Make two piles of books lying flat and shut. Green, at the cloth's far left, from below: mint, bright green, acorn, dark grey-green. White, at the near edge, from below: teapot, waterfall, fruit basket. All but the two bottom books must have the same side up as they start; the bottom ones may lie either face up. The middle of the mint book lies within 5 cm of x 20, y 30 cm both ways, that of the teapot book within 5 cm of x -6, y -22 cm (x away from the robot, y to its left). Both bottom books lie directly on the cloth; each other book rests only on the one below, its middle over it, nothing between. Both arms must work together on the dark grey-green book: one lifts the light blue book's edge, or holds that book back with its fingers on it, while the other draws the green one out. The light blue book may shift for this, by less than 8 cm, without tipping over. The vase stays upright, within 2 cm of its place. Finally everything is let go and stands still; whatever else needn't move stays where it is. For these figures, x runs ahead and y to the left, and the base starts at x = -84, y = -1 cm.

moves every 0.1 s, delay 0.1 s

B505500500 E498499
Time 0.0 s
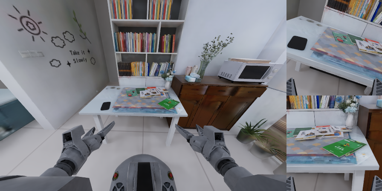C530 R570600335499533594600500501119e550563172 L443601333500535594595470511119e457562169 E500530

B510500500
B515500500
B519500500
B520500499
B521500499
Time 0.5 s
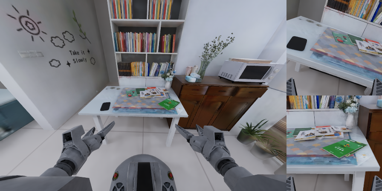C531 R568603337499533594600500501119e549566173 L441604334500535594595470511119e456566170 E500530

B521500499
B521500500
B522500500
B522500500
B522500499
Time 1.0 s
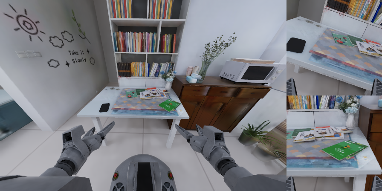C529 R573600339500533594600500500119e553562176 L445600337500535594595470511119e460562173 E500530

B522500499
B522500500
B521500500
B521500500
B521500499
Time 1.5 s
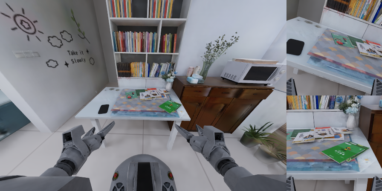C530 R568603338500534594600500500119e547566174 L441604337501535594595470510119e454566173 E500530

B522500499
B522500500
B522500500
B522500499
B522500499
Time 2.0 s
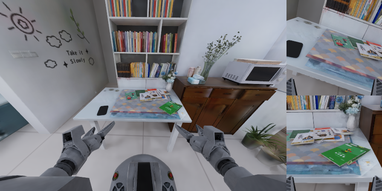C529 R571601339500534594600500500119e551564176 L444602338500535594595470511119e458564173 E500530

B522500499
B522500499
B521500499
B521500499
B521500499
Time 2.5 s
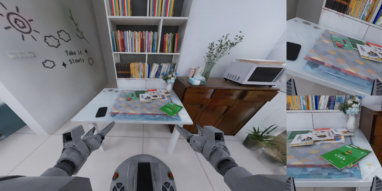C529 R572599339499534594600500501119e553562176 L445600337500535594595470511119e460562173 E500530

B521500500
B522500500
B522500499
B522500499
B522500499
